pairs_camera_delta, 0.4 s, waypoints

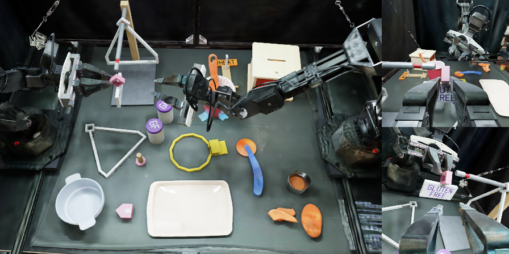R -84 -98 751, -95 -25 20, 27 -96 11, 22. L -211 -119 770, 100 0 7, 4 84 -54, 13. Camera 812, 0 -52 -85

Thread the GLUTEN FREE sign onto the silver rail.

R: position x=+0 y=+0 z=+0 rotation rx=+0.1 ry=+0.1 rz=-0.1 grip=+1 | L: position x=+0 y=-8 z=-15 rotation rx=+1.8 ry=+2.9 rz=-1.2 grip=-13
